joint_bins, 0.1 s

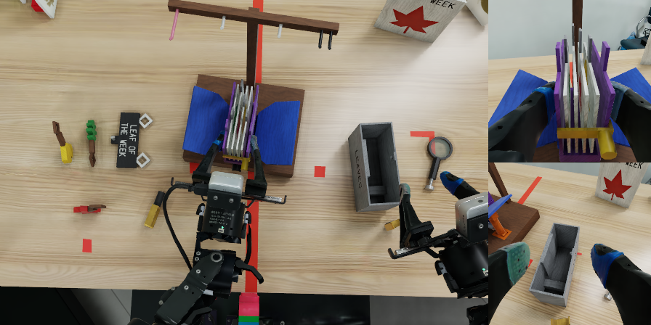R joints -45 75 -15 109 61 -11 30, 248 -234 189, 89 27 -37, 28 -96 -1, 51. L joints 5 -3 36 67 -13 25 -32, 320 19 136, 99 -14 -1, -14 -99 -1, 38. Camera 132 7 822, 22 0 -98, 1 -100 0

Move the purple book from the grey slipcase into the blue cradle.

128 128 128 128 128 128 128 139 127 129 128 124 127 127 125 0
